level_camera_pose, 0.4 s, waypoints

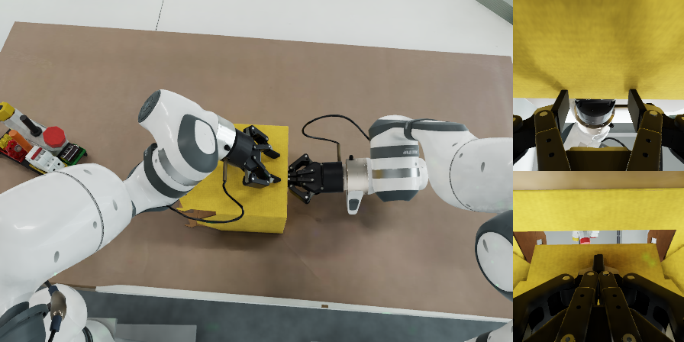R 64 894 402, -98 21 4, -5 -1 -100, 0. L 58 829 403, 70 72 0, 0 0 100, 61. Camera 965, 1 90 43, 100 -2 0
R516724351402521504495499400000 L514707351570572500500500600061

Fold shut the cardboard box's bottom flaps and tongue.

R516724351402519505495499400000 L511713347565576500501500600061
